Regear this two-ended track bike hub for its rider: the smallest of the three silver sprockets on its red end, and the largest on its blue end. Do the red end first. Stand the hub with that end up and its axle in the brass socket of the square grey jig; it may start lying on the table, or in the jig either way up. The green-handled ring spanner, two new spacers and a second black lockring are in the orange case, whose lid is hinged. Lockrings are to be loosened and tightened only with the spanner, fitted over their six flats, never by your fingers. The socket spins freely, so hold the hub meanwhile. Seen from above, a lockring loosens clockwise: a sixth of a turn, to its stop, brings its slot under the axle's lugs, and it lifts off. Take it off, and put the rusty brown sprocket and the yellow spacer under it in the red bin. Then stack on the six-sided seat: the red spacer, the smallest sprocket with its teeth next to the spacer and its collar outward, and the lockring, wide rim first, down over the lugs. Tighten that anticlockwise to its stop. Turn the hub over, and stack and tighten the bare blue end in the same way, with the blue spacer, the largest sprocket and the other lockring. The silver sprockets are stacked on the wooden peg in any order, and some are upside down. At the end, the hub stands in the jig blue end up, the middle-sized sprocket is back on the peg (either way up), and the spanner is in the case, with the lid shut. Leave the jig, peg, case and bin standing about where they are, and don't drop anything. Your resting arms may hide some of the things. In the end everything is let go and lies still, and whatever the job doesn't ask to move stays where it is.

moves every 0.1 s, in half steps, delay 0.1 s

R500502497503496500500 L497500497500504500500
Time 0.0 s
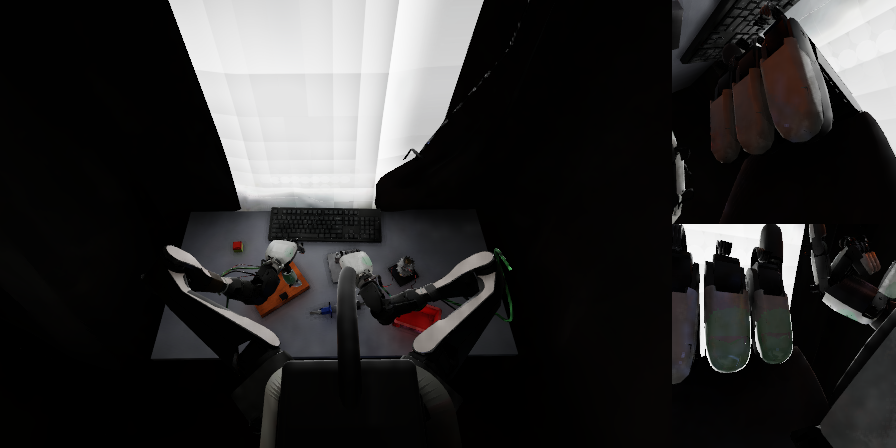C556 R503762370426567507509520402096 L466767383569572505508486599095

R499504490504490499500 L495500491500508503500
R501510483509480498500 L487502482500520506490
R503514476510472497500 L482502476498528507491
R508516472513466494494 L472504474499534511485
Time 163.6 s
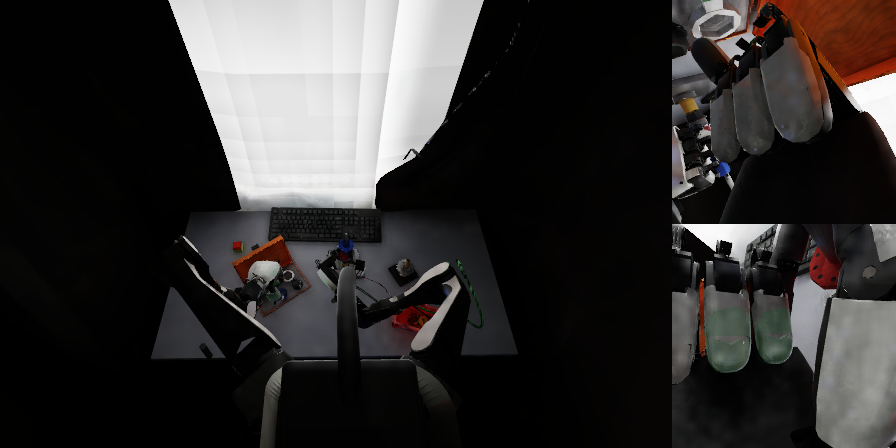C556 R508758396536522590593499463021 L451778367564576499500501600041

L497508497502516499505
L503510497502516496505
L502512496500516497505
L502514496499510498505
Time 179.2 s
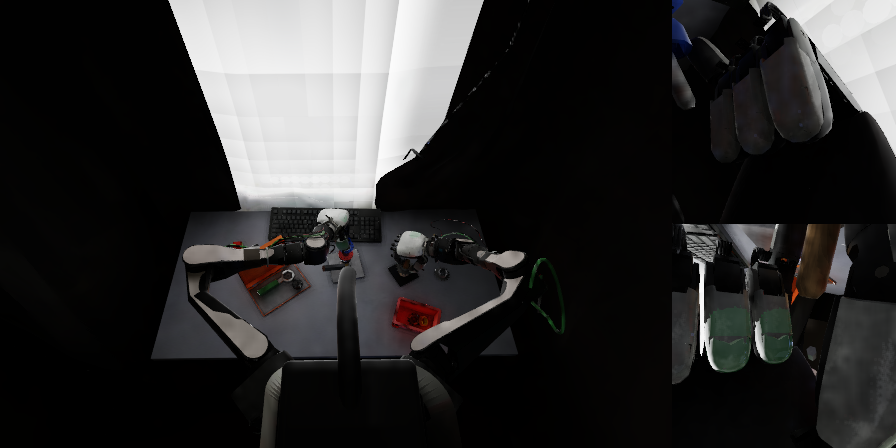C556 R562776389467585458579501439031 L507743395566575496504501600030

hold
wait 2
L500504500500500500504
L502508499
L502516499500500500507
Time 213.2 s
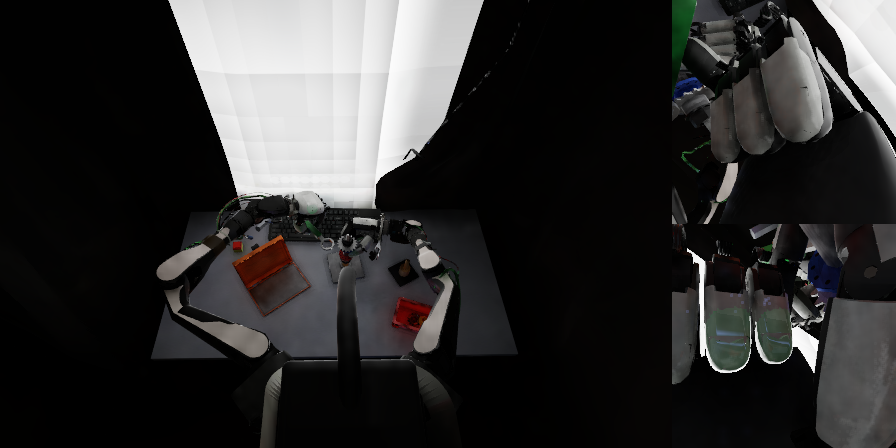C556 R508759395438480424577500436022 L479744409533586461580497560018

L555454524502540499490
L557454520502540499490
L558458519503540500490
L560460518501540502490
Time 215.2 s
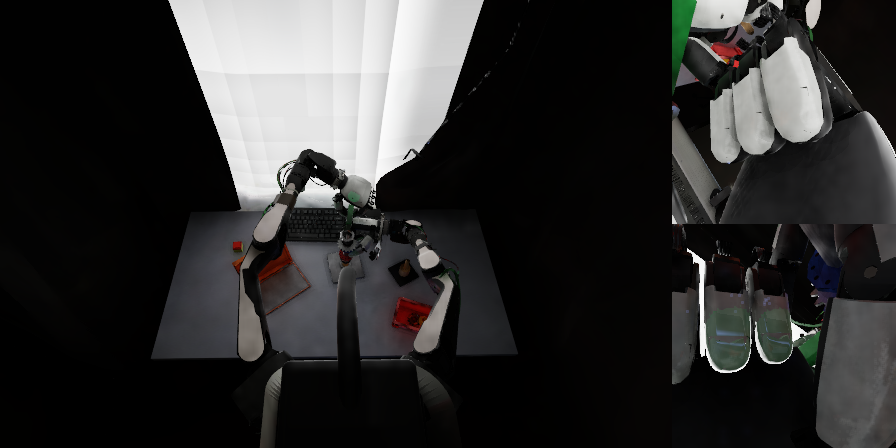C556 R508759395438480424577500436022 L511735417490590458599504485017

hold
hold
L503494500
L504494499
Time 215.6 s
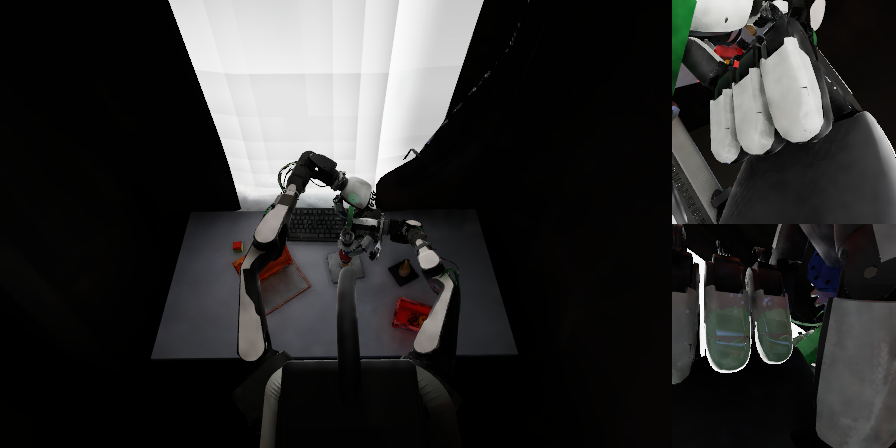C556 R508759395438480424577500436022 L511736416490590457599504485017

L503496500
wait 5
L500502500
L500504500
L500508500499498498490
L499512498
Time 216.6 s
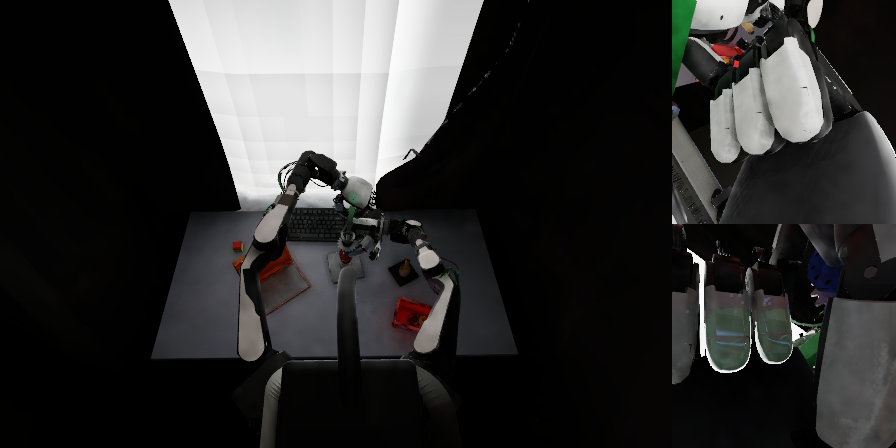C556 R508759395438480424577500436022 L512736416491590458599503485017

L497514500
L497516500
L497518500
L499518498
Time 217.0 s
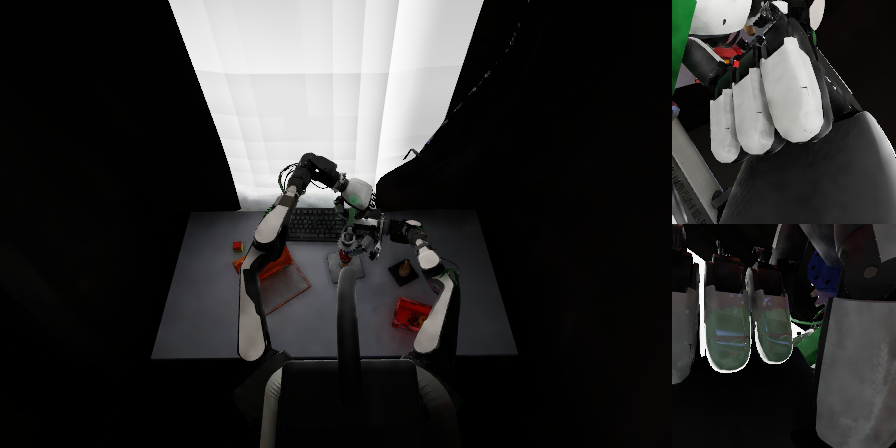C556 R508759395438480424577500436022 L512738416491590457599502485017

L497518500
L497516500
L497516500
L497510500
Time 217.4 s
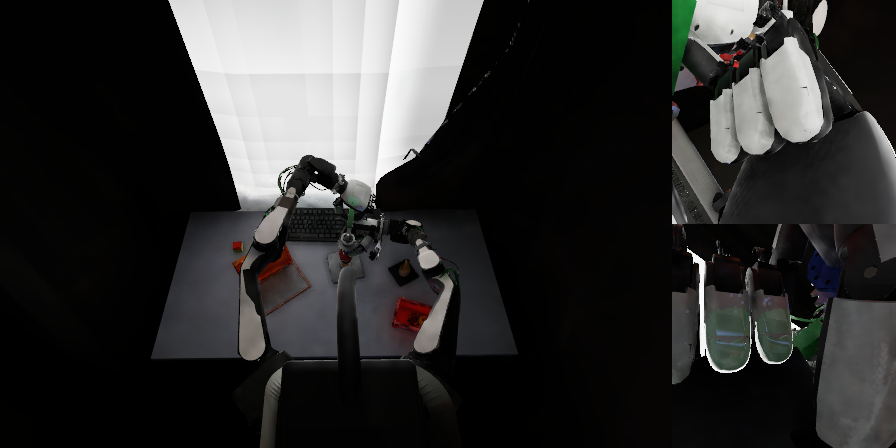C556 R508759395438480424577500436022 L512740416492590457599502485017

L500504500
hold
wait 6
L497500500500496500490
L493500501500490500490
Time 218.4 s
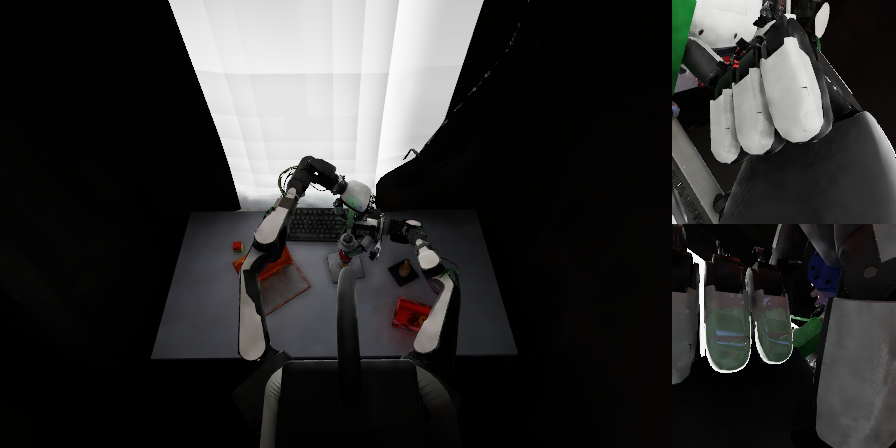C556 R508759395438480424577500436022 L511741416492590457599502486017

L484500500501480502490
L477500501501472502490
L472498500503464500490
L466498500503462500490
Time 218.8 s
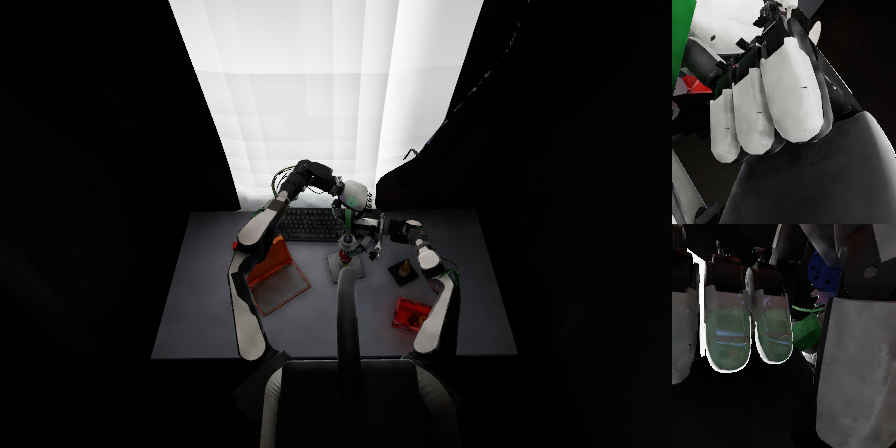C556 R508759395438480424577500437022 L509741416496590456600504500017

L466498497504460499490
L468498496504460499490
L468498493504460499490
L469496492503460500490
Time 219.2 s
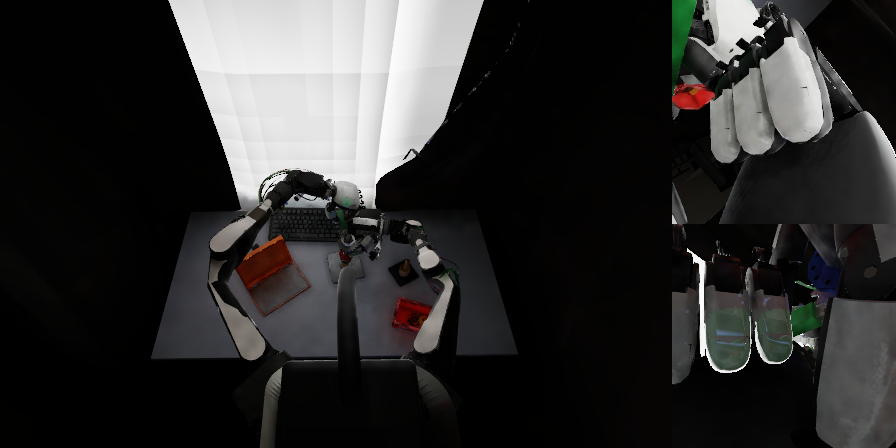C556 R508759395438480424577500437022 L503741416507590457596504526017

L471496491503460500490
L471498488504460499490
L474496488506464500490
L476496487506466500490
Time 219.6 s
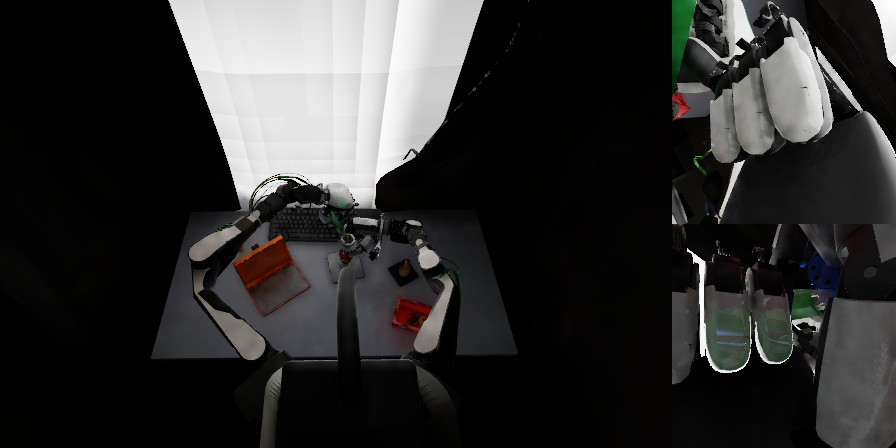C556 R508759395438480424577500437022 L498741413518590460586505551017

L480496488507470502490
L482496489508472501490
L482496489508476501490
L485496489508478501490
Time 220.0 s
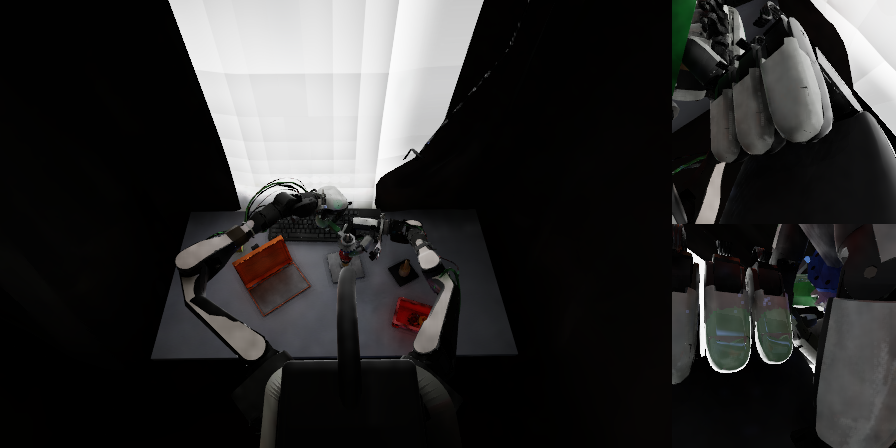C556 R508759395438480424577500437022 L494741411527590465571506570017

L487496488507478502490
L486496486505476503490
L488496486507478505490
L490496488508480504490
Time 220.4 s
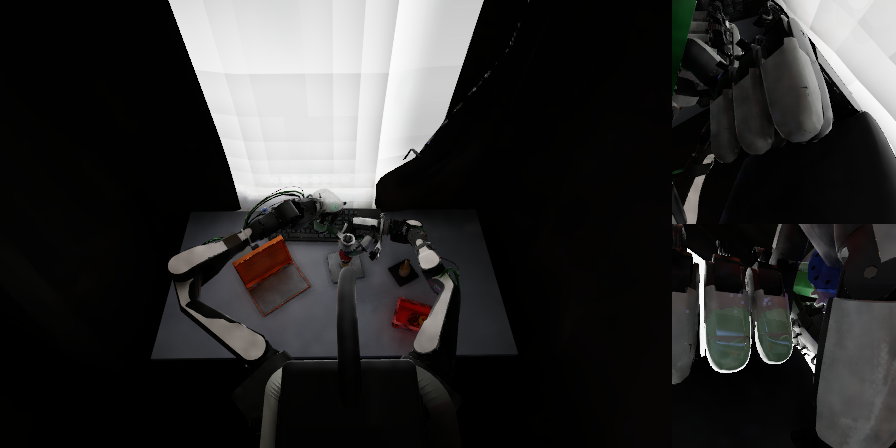C556 R508759395438480425577500436022 L491741408533590471557505582017

L492496491507488502490
L491498489504486502490
L493498485501482502490
L493498485501484502490
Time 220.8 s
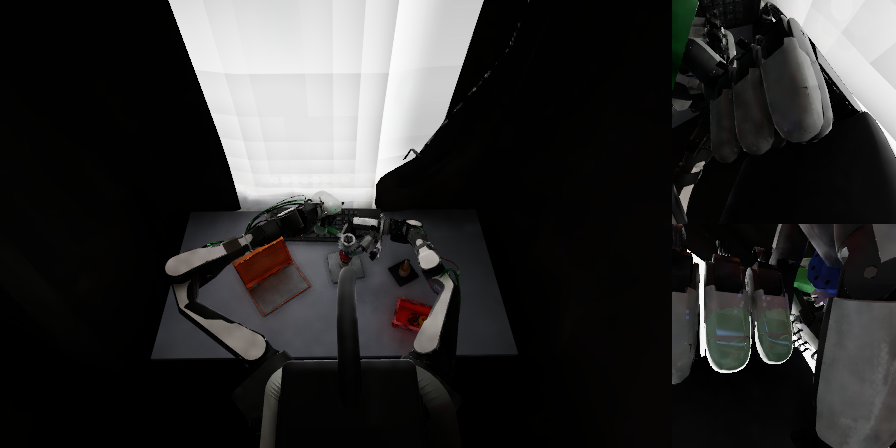C556 R509759395438480424578500437022 L491740406535591478548503588017

L492498488501488502490
L492500491500490500490
L495500494498492501490
L496500495
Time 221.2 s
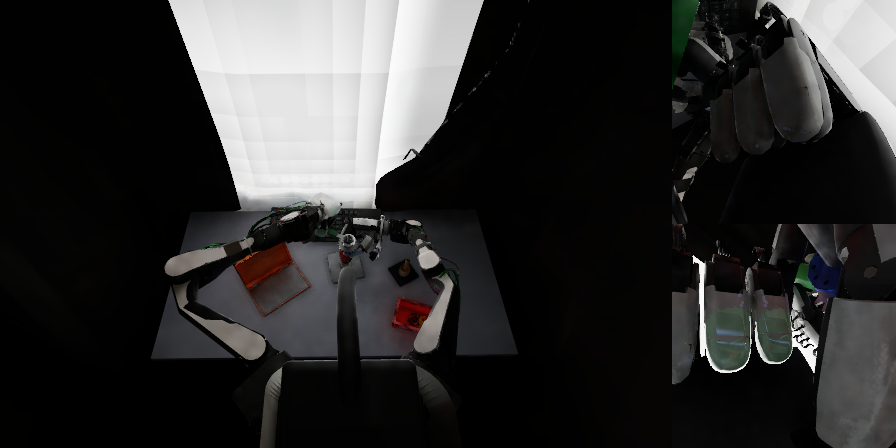C556 R508759395439480424578500437022 L490740404535592481542502591017

L496500498
hold
hold
hold
hold
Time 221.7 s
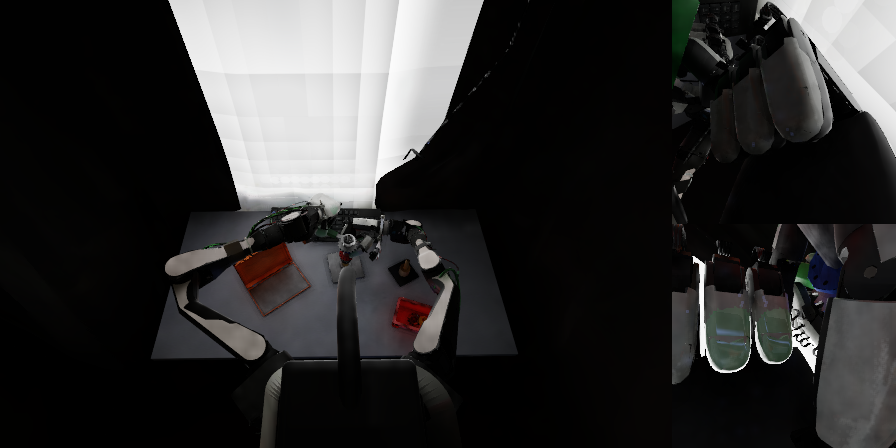C556 R508759395439480424578500437022 L490740404535592481540503591017

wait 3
L501500502500504500490
L501500504500506500490
L504500507500512497490
L508500512500518497490
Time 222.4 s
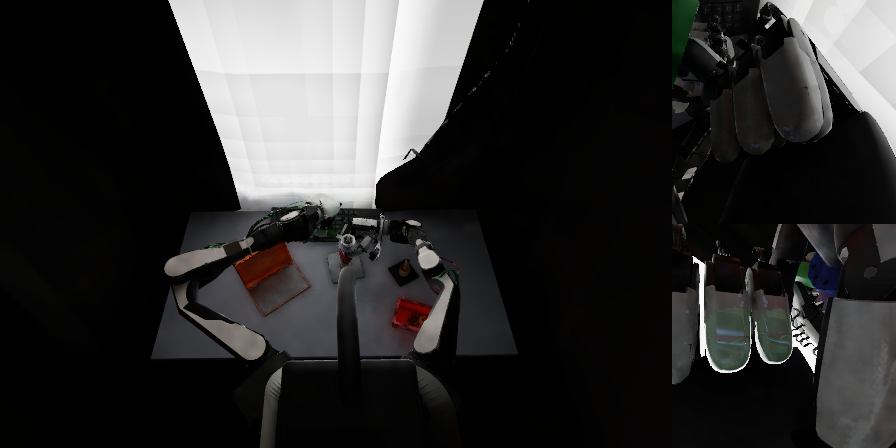C556 R508759394439479424578500437022 L490740404535592480542504590017

L509496511500516497490
L508494509500512497490
L506484508502506499490
L507474505
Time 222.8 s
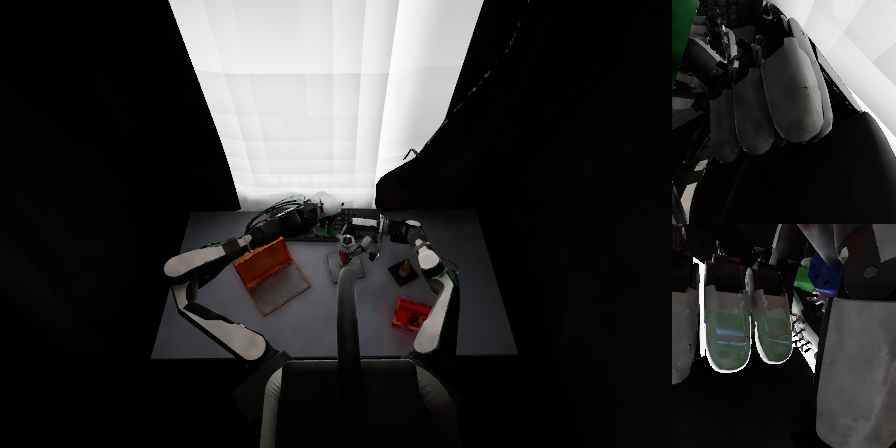C556 R508759394439479424578500437022 L490740405533591477550504586017

L507460505
L507448505
R500500500500500500514 L494448500502492496490
L482454494500484494490
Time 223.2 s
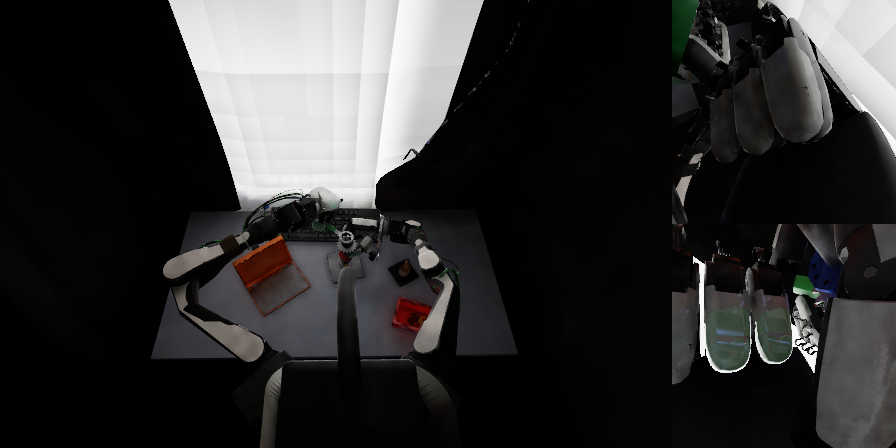C556 R508759394439479424578500437022 L489734406533591476549505587017

R500500500500500500515 L459478485502474496490
R500498497498500501511 L441496479502466496490
R502498499498500501525 L433520473503464500490
R503498500498500501523 L434532472503464503490
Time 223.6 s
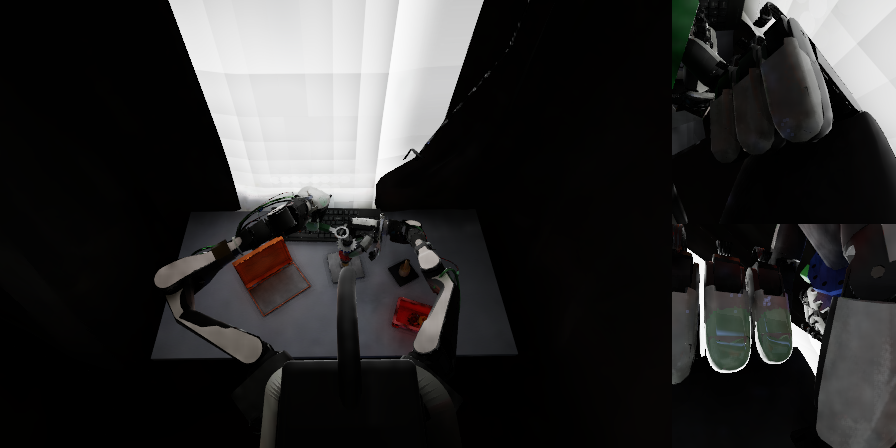C556 R508759395438480425577500436030 L482730402542589483531504595017

R502500499500500500518 L458526481501480504490
R509500511500506500515 L463530481500482506490
R516500518500514500511 L463538479501476504490
R516500518500514500509 L468536477502482506490
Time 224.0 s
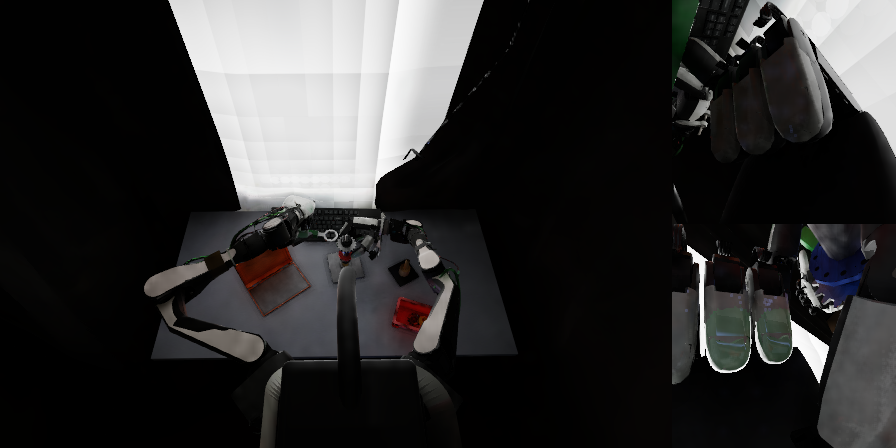C556 R508759396436479426576501435045 L473736398544589491511505599017

R532500525500518497507 L464540476501482507490
R541500533500524497506 L461546475501476504490
R540500529500522497505 L467542476500482506490
R556500523504518492500 L460544474499482508490
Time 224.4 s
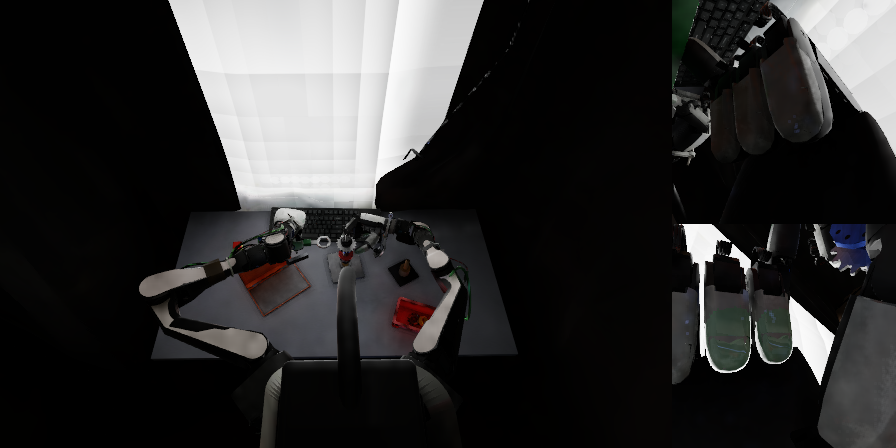C556 R513759402427481435567501425048 L466744393544590498494506600017

R568500518508516488500 L460546474501478504490
R565498515507514486500 L464544473500482506490
R573496512508514485500 L462542474501482507490
R576496506511514482500 L464544473502480506490
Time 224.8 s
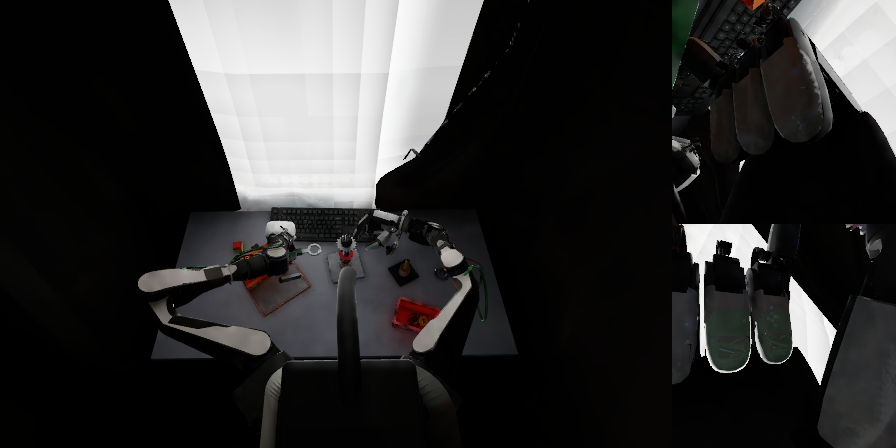C556 R524759405420490441559500419049 L459753388542591504478505597017

R578496502509514482500 L464546470500482506490
R580494495507516481500 L462548467500482506490
R582494488509516479500 L461548470501480504490
R578494484507516481500 L462550467500482506490
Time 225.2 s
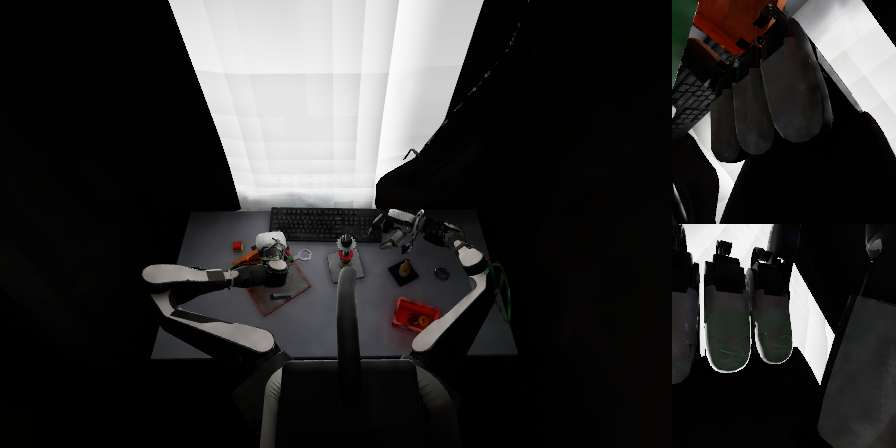C556 R538759406414505449551500414049 L451761383540591513462504592017

R578494478506516479500 L460550465501482504490
R578496471505518478500 L461552463501480504490
R568496469503516479500 L462550464500482506490
R568498466503518479500 L467552467500486503490
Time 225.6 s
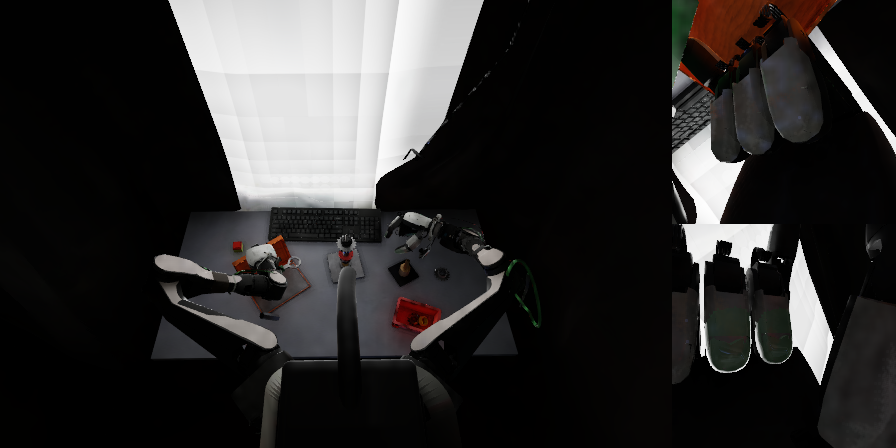C556 R551759402411521459542499409049 L443769377536591521447502585017

R570500465503518476500 L471556472500486503490
R555500469499516483500 L476546478498490504490
R555506472500516482500 L490544485
R563514473503518476500 L499544493
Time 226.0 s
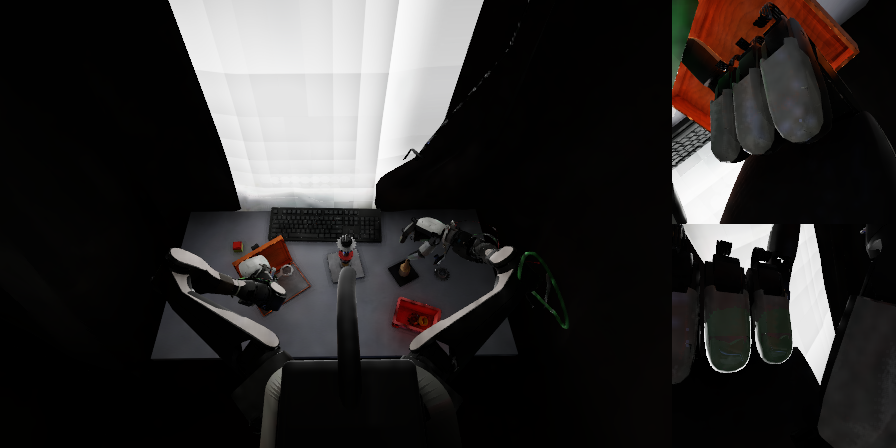C556 R563760398411534470531498405049 L437778372533591525439500579017

R546512474499514483500 L502534496
R547516478499516483496 L506530498
R557526481502518477500 L507528502
R546522480501514483500 L504522502
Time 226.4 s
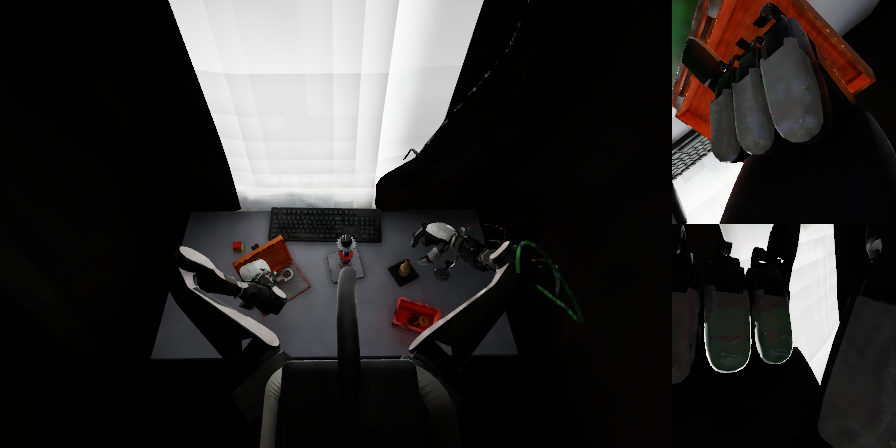C556 R573763394414548480521497402049 L437783372533591524439501579017

R546526480500514484500 L504516499
R553532482502516480500 L506512500
R547530484500516482500 L506508500
R547532481501516483500 L506506500
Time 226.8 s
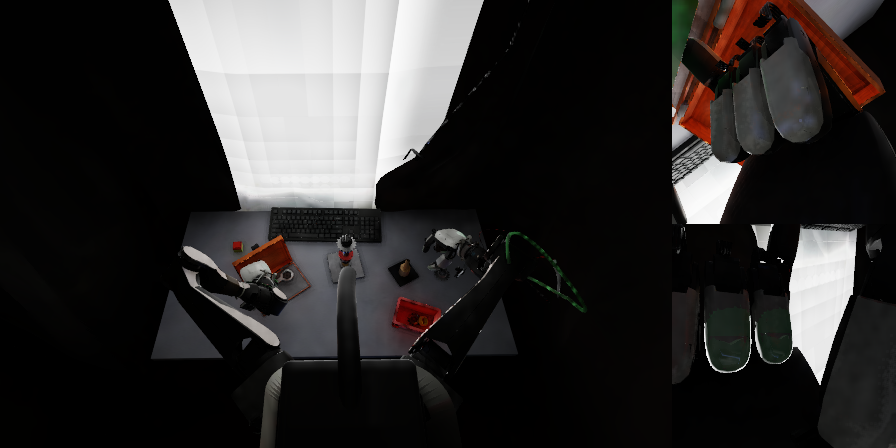C556 R583769392420559490511497401049 L437786372532591524439500579017

R550534484503516482500 L506504500
R548534483501516483500 L506504500
R534534482500512487500 L504504502
R524532482498510491500 L506504500
